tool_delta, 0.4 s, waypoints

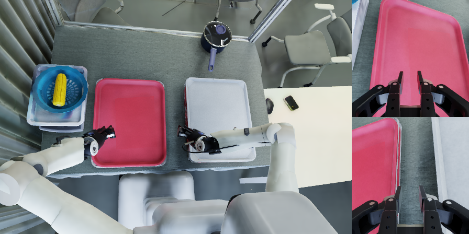R 235 1019 261, -30 77 56, 94 34 4, 29. L -108 1021 243, 26 77 58, 94 -34 4, 29. Camera 1140, 19 94 29, 98 -19 0

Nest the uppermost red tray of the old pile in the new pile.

R475449531500500500501 L503435497501501500501
